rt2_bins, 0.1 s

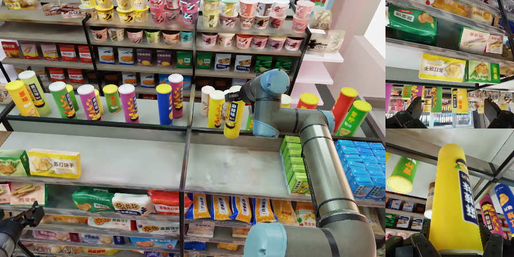R 843 -197 307, 69 17 -71, -24 97 0, 68. L 419 497 204, 85 26 -46, -29 96 1, 88. Camera 2 6 939, 72 -3 -69, -1 -100 3

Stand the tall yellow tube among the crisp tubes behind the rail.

0 144 124 127 128 128 130 109 128 128 128 128 128 128 0
